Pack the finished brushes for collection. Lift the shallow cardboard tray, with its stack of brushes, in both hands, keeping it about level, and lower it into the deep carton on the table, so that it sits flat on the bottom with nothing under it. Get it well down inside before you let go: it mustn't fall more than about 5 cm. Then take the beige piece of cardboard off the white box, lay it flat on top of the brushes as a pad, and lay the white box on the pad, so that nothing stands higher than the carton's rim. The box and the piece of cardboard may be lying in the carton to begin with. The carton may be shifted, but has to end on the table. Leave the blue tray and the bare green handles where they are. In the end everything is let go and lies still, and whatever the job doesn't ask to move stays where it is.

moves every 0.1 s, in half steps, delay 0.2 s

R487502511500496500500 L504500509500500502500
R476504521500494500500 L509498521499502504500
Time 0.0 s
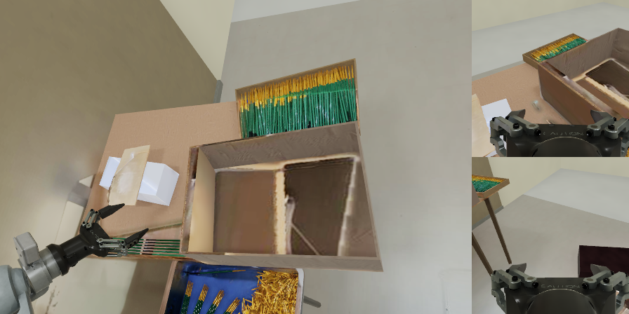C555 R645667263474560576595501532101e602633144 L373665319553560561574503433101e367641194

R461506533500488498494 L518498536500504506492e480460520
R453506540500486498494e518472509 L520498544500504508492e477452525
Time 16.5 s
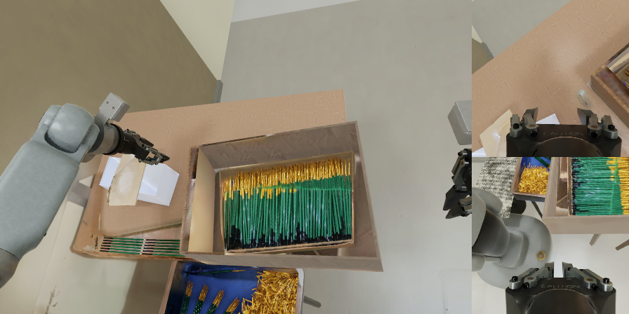C555 R526657298465593489499512599014e598552239 L370676367502595530578517440070e369581257

L385522563503450480521e536524586
L402534551502460484514e540530585
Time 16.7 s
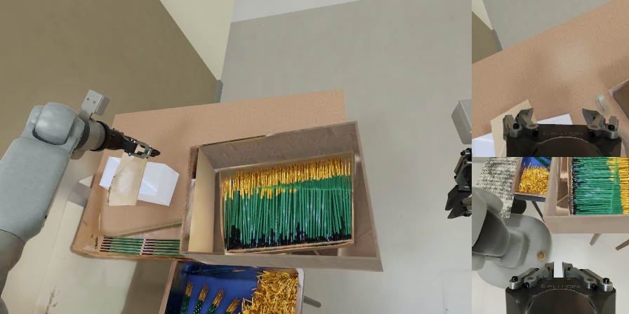C555 R527657298466593489499512599014e597551238 L359678373504595531589510456086e371584264

L414538544502468490505
L445538531502478492500
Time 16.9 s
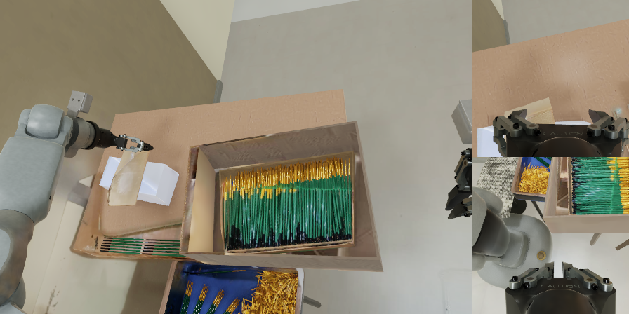C555 R527657298466593489499512599014e597551238 L349683379506595532595504470099e375588273

L463532524503488497500
L486514515
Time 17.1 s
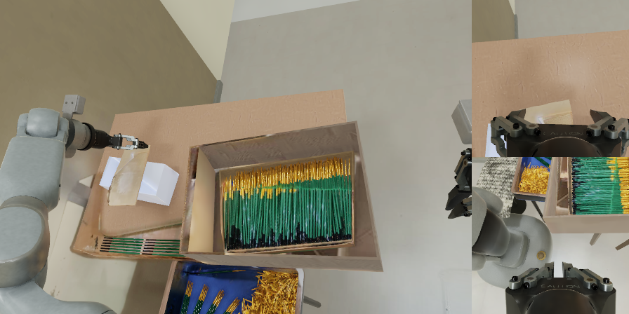C555 R527657298466593489499512599014e597551238 L343688381506595532598501479100e377593279

Re492492498 L497502505
Re492492498 L505496505e507494506
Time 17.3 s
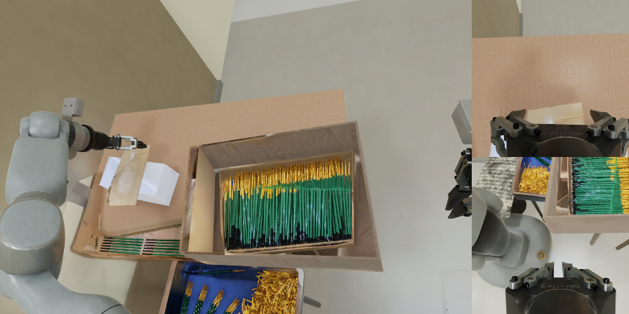C555 R527657298466593489499512599014e597551238 L341690382506594533598501481100e378595281

L507496506e507494506
L503498503
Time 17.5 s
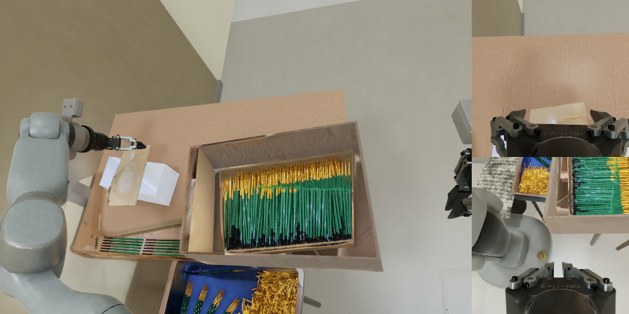C555 R526657298466593489499512599014e597550238 L341690383506594534598500481100e379595282

hold
hold
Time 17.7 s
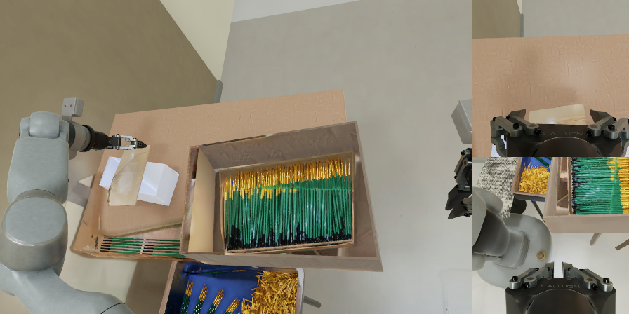C555 R527657298466593489499512599014e596550238 L341689383506594533598500481100e379595282

hold
hold
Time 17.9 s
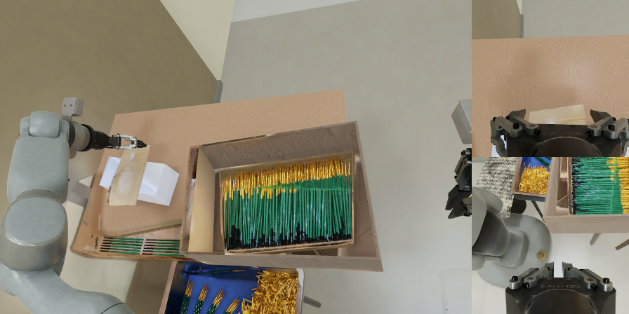C555 R527657298466593489499512599014e596550238 L341689383506594533598500481100e379595282

hold
hold
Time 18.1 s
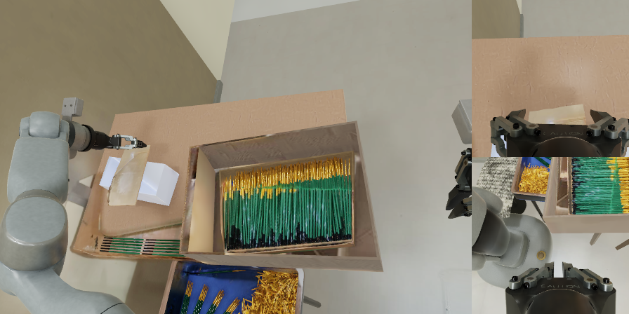C555 R527657298466593489500512599014e596550238 L341689383506594533598500481100e379595282

L498510500
L496518499
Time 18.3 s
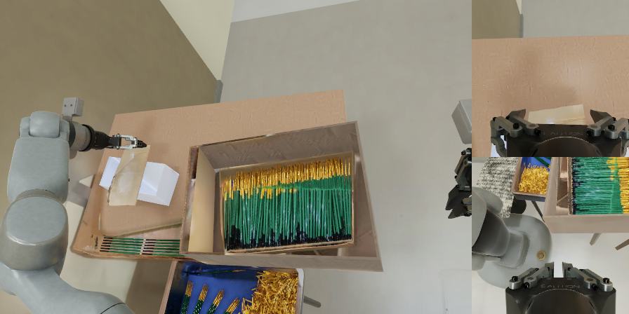C555 R527657298466593489499512599014e596550238 L341689383506594533598500481100e379595282

L497524497
L498524501
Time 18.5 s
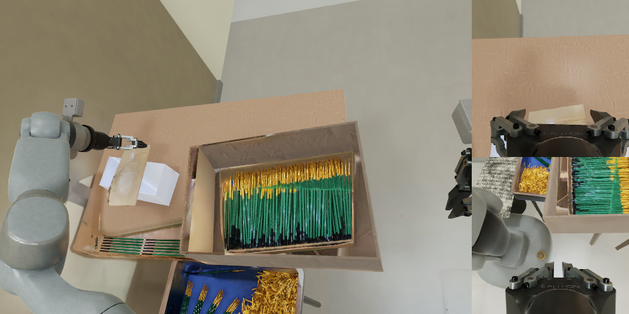C555 R527657298466593489499512599014e596550238 L341691383507594533598500480100e379596282

L498520500e509504513
L498516500e511500513
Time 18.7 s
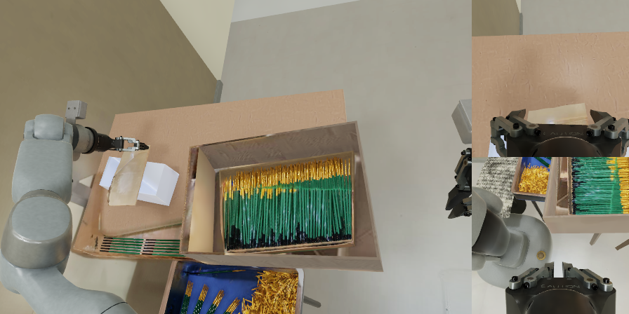C555 R527657298466593489499512599014e596550238 L341694383507594533598500480100e380597283

L494508499499502504481
L496506499500502502481
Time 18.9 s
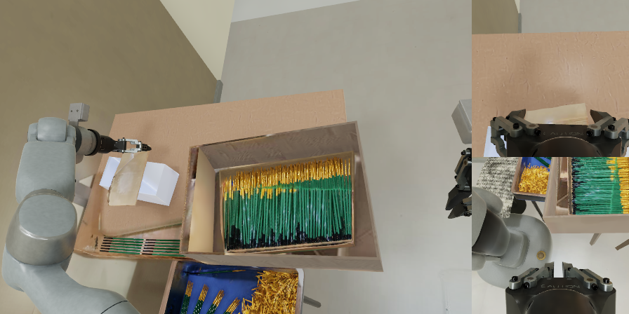C555 R527657298466593489499512599014e596550238 L341695383507594534598500481100e380597284

L498502500500500500486
L499502498500500500490
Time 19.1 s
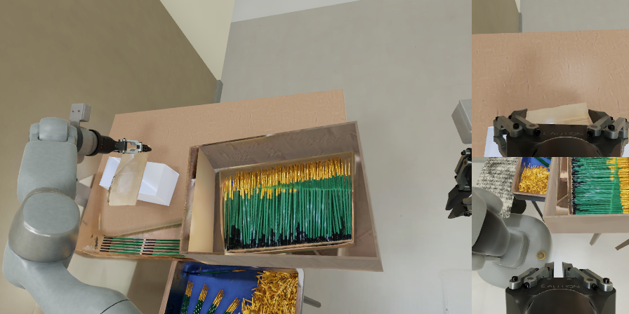C555 R527657298466593489499512599014e596550238 L341696383507594534598500480092e381597284

L499502498500500500490
L498500500500500500490
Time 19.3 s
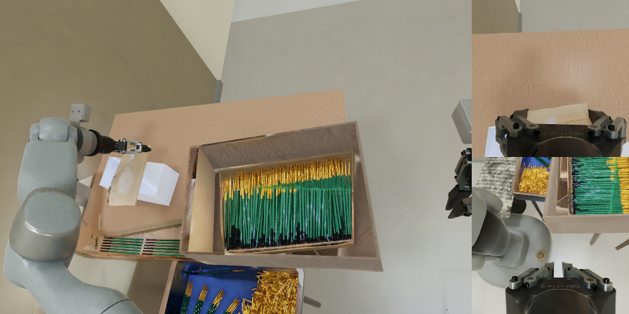C555 R527657298466593489499512599014e596550238 L341696383507594534598500480092e381597284

L503480497
L508460494500504500490
L535448484500518500490
L562452468498528501490
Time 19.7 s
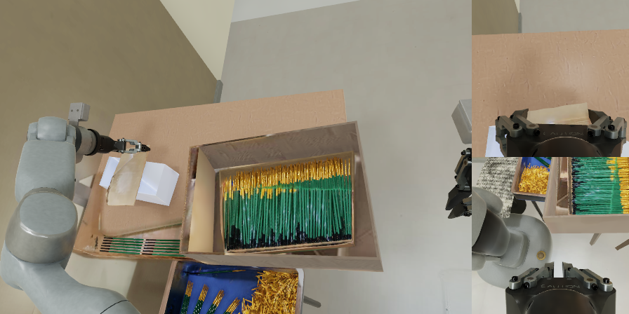C555 R527657298466593489499512599014e596550238 L342691383507594534598501478092e380594283

L593446458498538500490
L610442450500548500490e500416444
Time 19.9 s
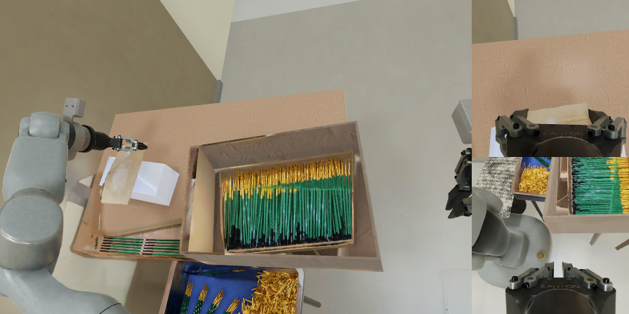C555 R527657298466593489499512599014e596550238 L347685380509594533595502469092e379587278

L620450444500548500490e506420446
L624460437496548501490
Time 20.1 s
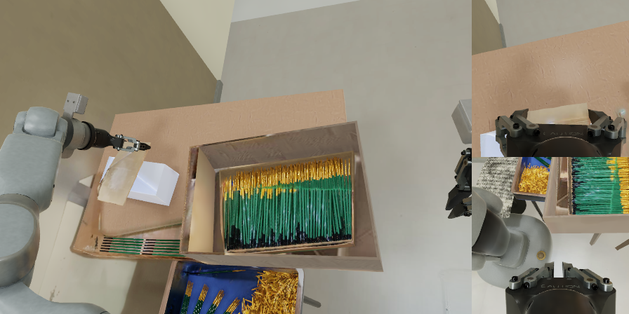C555 R527657298466593489499512599014e596550238 L358678376514594532588503453092e378579273

L630474436496546501490
L629480438500544502490
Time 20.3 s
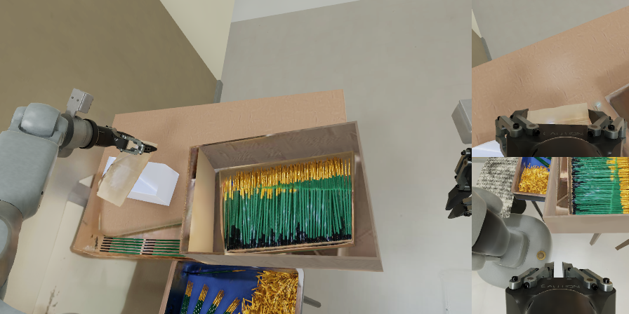C555 R527657298466593489499512599014e596550238 L370673370519594528579503439092e379572267

L632492437500544500490
L630498436498542500490
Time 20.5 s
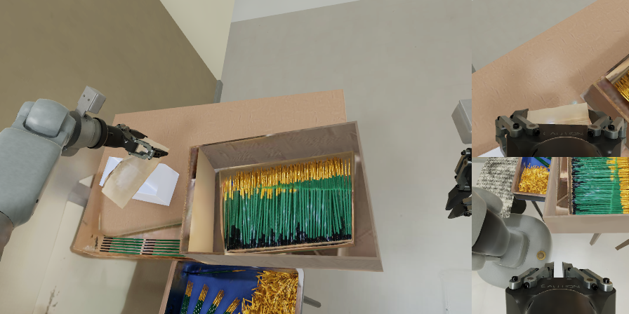C555 R527657298466593489499512599014e596550238 L382671364522594525568504427092e380567263

L628500436498540501490
L629500438500540502490e500486477
